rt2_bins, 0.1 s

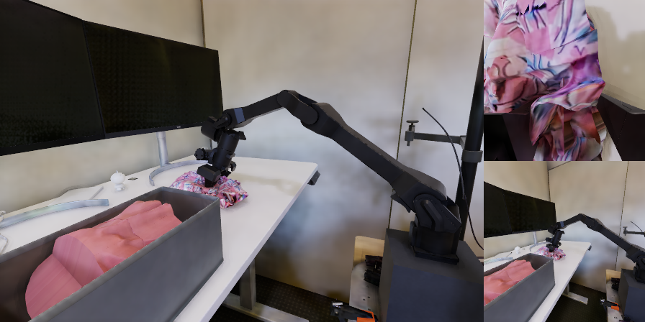R 563 -91 24, 37 14 -92, 15 -98 -9, 57. Camera 144 519 288, 43 -87 -23, -90 -44 -3

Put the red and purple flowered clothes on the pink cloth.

0 128 129 128 128 128 128 120
